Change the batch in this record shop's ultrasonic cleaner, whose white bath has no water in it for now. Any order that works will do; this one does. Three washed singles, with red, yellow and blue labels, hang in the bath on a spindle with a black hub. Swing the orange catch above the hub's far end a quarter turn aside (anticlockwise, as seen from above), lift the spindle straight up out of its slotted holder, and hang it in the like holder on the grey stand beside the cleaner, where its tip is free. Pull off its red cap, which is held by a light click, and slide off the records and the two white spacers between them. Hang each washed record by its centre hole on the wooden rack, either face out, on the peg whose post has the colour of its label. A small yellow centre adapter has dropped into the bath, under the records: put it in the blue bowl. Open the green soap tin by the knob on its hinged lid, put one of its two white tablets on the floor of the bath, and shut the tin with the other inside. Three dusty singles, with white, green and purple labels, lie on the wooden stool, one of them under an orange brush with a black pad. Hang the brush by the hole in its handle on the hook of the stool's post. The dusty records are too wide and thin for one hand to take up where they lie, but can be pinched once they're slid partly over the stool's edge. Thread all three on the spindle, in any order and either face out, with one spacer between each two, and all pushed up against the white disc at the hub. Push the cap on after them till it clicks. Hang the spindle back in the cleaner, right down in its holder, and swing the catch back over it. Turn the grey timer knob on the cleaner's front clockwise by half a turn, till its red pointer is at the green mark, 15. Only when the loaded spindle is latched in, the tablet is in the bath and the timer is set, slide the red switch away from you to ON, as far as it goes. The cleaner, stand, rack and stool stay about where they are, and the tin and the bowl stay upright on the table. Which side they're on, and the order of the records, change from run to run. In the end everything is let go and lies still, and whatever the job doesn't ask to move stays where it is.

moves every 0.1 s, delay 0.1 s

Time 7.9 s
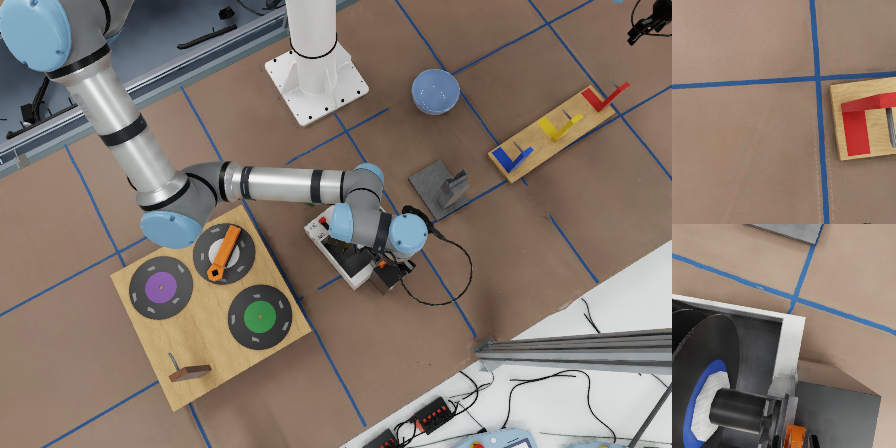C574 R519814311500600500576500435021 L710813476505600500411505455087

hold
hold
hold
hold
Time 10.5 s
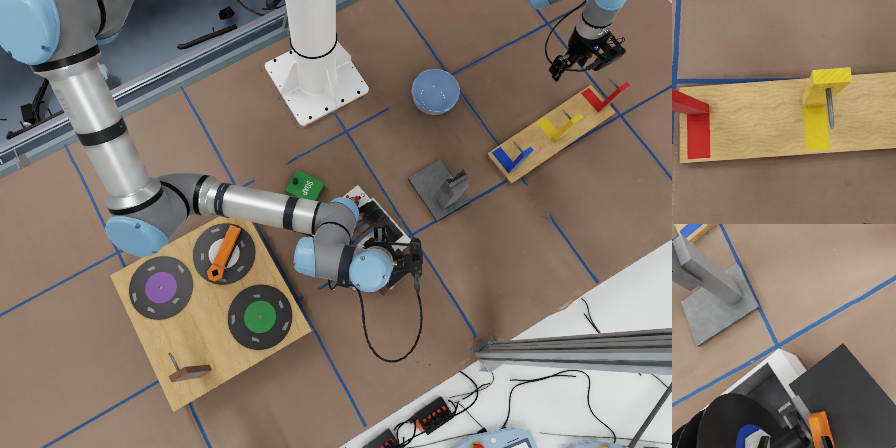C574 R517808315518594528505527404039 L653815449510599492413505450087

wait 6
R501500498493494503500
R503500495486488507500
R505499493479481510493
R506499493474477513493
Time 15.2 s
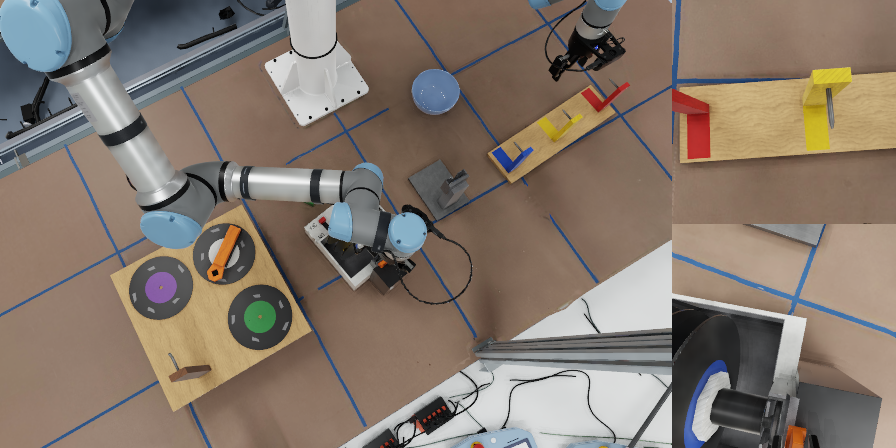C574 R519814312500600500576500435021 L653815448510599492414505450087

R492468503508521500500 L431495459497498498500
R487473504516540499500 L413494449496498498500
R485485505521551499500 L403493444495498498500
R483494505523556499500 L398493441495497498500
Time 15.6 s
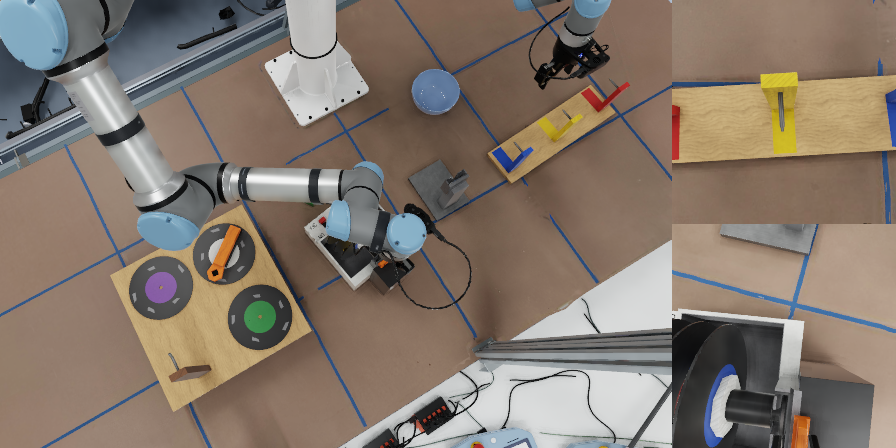C574 R517808313501600507562505422021 L637814438512599490414505449087

R483499504522556499500 L397492442495497498500
R483501504522554499500 L398492442495497498500
R483501504521552499500 L399492443495497498500
R484500504521551499500 L400492444495497498500
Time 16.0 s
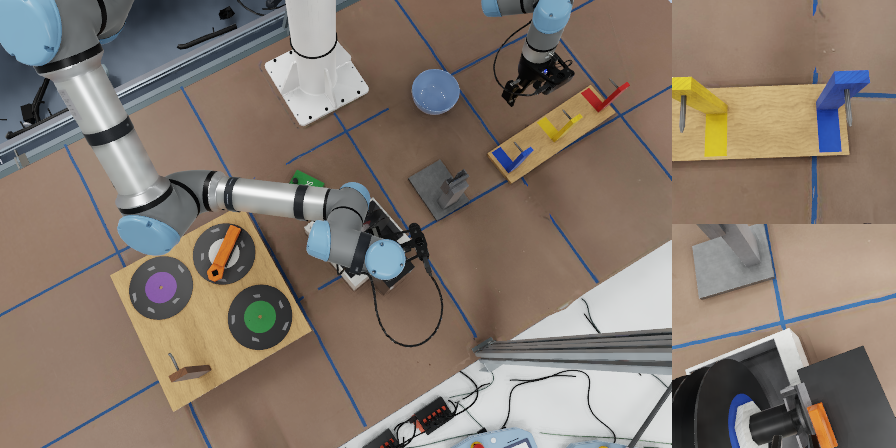C574 R514808314510597523521521405021 L612812424514598486416504446087

R484499504521551499500 L401492444495498497500
R483499504521551499500 L401492444495498497500
R484502505520550499500 L401492444495498497500
R484505505520550499500 L401493444495497497500
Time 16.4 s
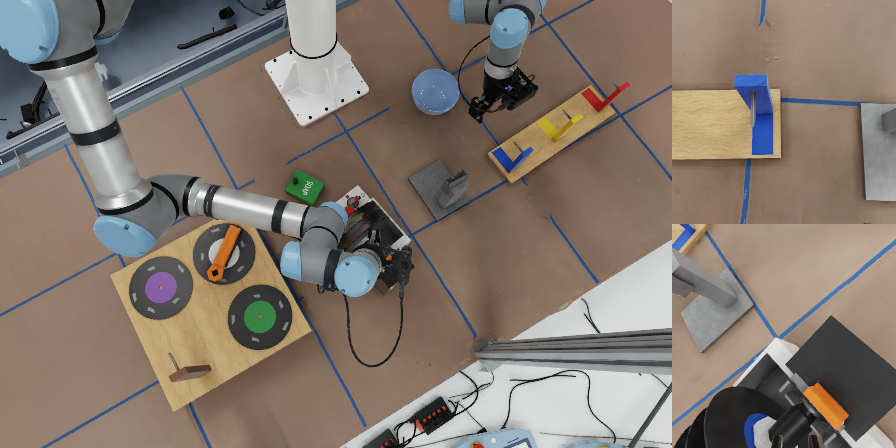C574 R511808315523592533480537409021 L588810410517597482417504445087

R487516506520549498510 L401493444495497498500
R491527506520548498510 L401493444495497498500
R495533506517540498523 L401493444495497498500
R498537506514533499523 L401494444496497498500
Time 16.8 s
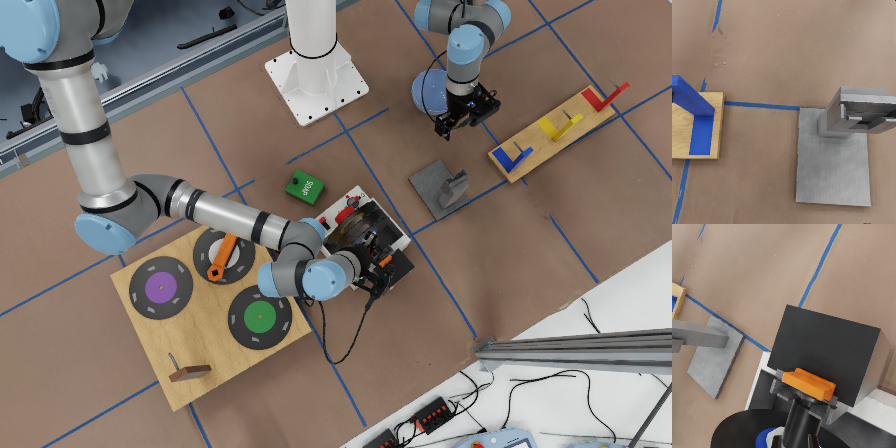C574 R508812316538586534449550430028 L565809396519596478418503443087

R499528504510523499522 L401496443496497497500
R499519503506514500518 L401498443496497497500
R499511502504508500510 L401503443495498497500
R499506501502504500505 L401507444495498497500
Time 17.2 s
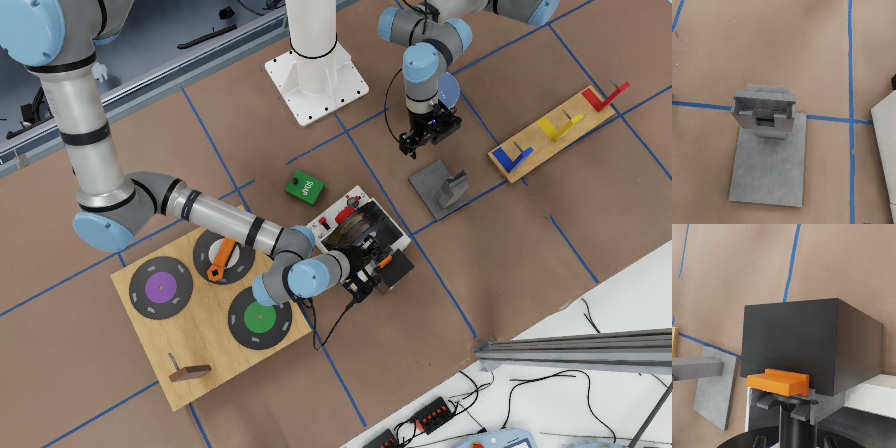C574 R508818317545583533438555445048 L541808382521594475420502441087

R499503500 L402514444495498498500
R499502500 L402519445495497498500
L403524445495497498494
L404529446495497498494
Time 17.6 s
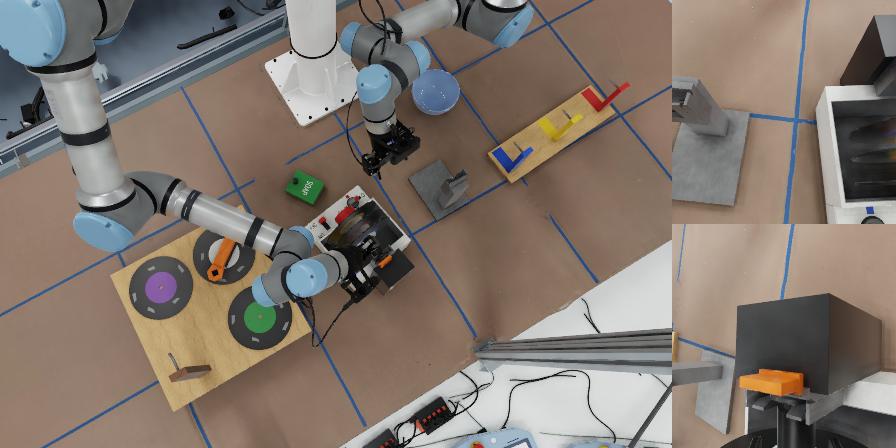C574 R508819318545583533437556447050 L518812368524593472421502439087

L409532448495497498491
L413533451496498498490
L429528460497498498495
L443523468497499498495
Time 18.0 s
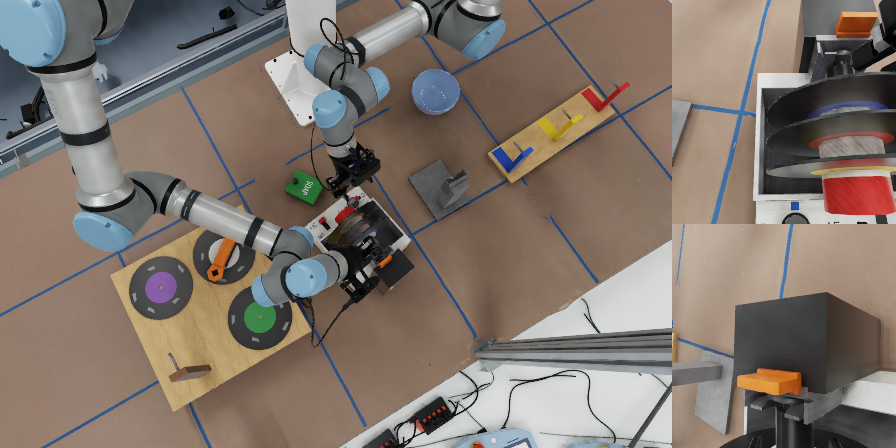C574 R508819318545583533437556447050 L497819356526591469422501437078

L462515480
L477509488
L487505494
L493503497
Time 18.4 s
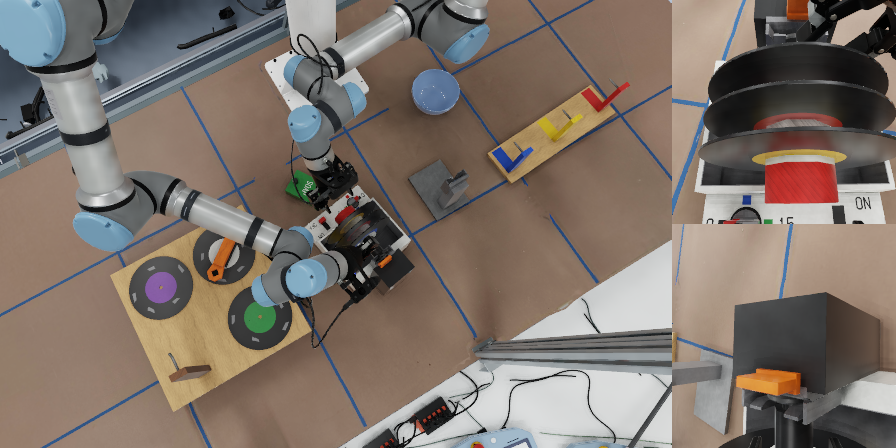C574 R508820318545583533437556446050 L489823351527590467423500437076

L496501499
L498501499
hold
hold
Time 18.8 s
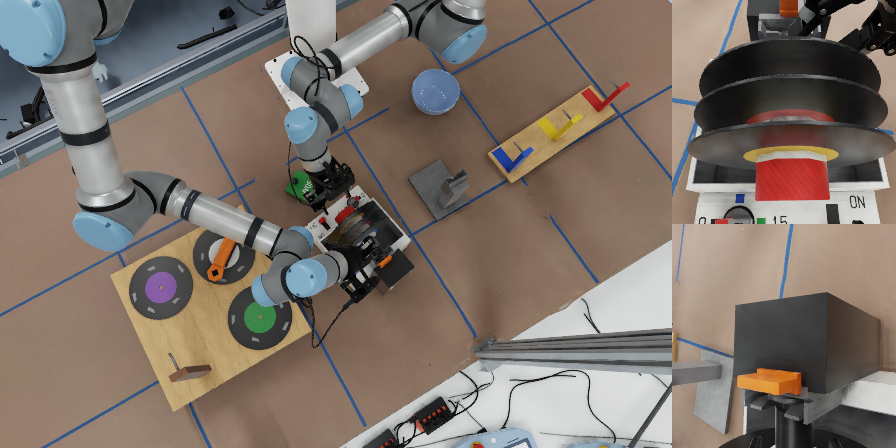C574 R508819318545583533437556446050 L487823351527590467423500437076

hold
hold
hold
hold
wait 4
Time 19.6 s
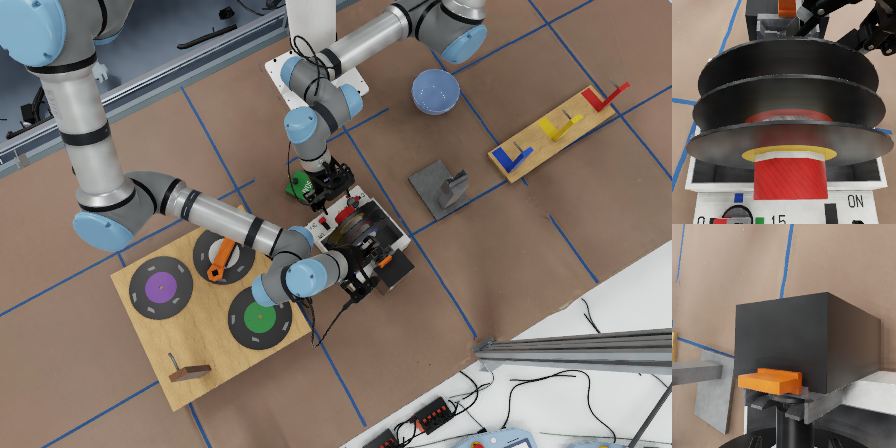C574 R508819318545583533437556446050 L487823351527590467423500437076

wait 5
R507512504 L509508491
R513523508499500499500 L518516481
R517530511 L521522477
R518533514 L522525476
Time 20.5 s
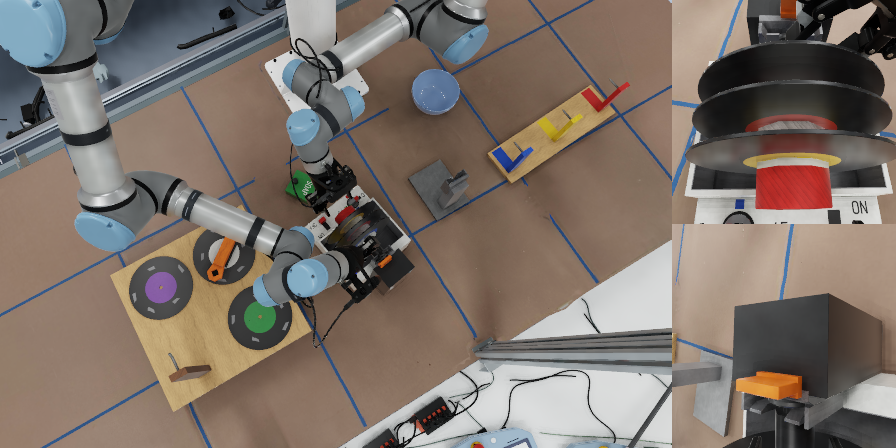C574 R510822318546583533437556446050 L490825348527590467423500437076

R514526511 L516520482
R509518508 L510515489
R506511505 L505509494
R503506503 L502505497
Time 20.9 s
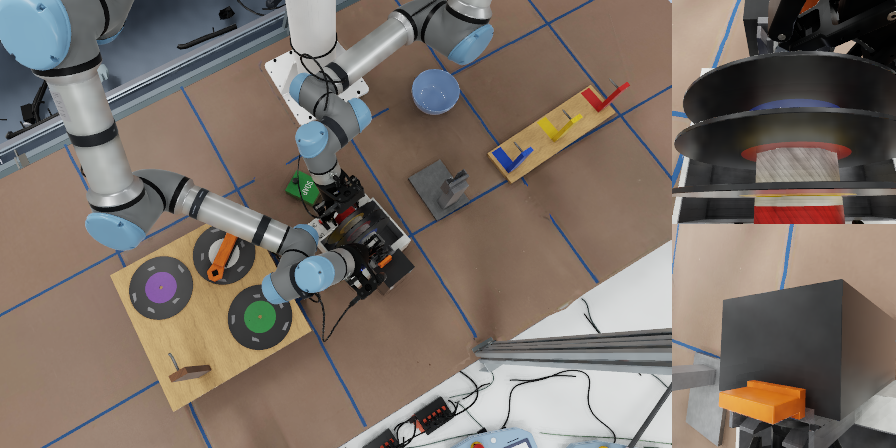C574 R513828320546583532437556446050 L494830344527590467423500437076

R502504502500500500460 L501503499501500500460
R501502502500500501460 L500501499501500500460
R500501501500500500460 L500500500501500500460
hold
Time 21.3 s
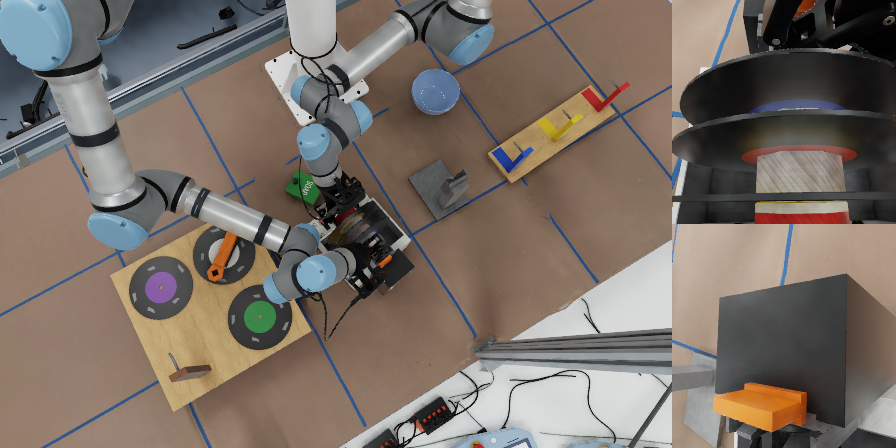C574 R513829321546583532437556446038 L494831344528591468423501437062

R499499500500499500461 L499498499500499500460
R499499500500500500465 L499498500500499500460
R499499500500500500465 L499499500499499500460
R499499500500500500465 L500499500499500500460
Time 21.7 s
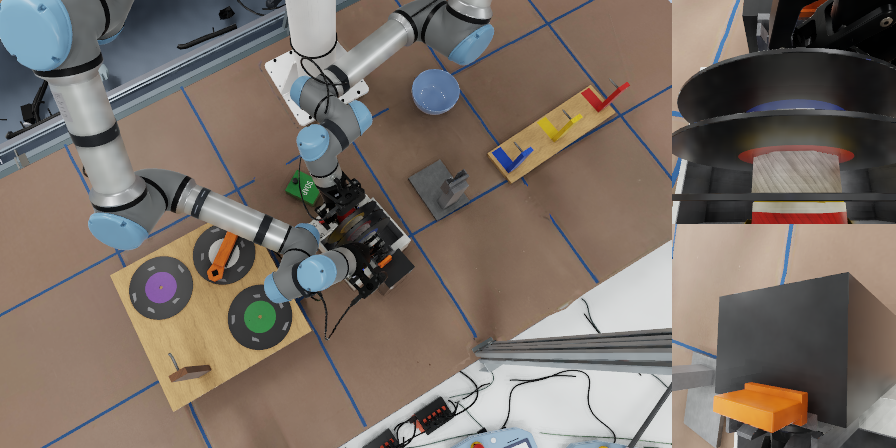C574 R513829321546583533437556446034 L494831344528591468423501436061

hold
hold
hold
hold
